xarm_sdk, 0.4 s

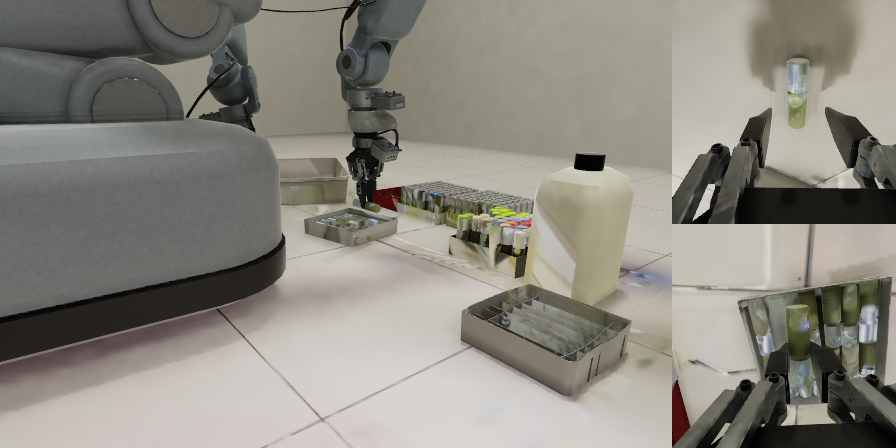R 332 -16 75, 6 4 -100, -99 -12 -6, 19. L 161 195 42, 13 -12 -98, 69 72 0, 49. Camera -275 -802 310, 53 80 -28, 83 -55 0
right.set_servo_cartesian([331.9, -15.9, 75.2, -176.5, 1.8, -83.2])
right.set_gripper_position(157)
left.set_servo_cartesian([161.1, 194.7, 41.9, 179.8, 10.1, 136.1])
left.set_gripper_position(409)

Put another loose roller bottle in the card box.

right.set_servo_cartesian([342.5, -12.9, 67.3, -178.3, 0.9, -79.8])
right.set_gripper_position(49)
left.set_servo_cartesian([161.3, 195.5, 27.1, 179.7, 10.1, 136.9])
left.set_gripper_position(415)
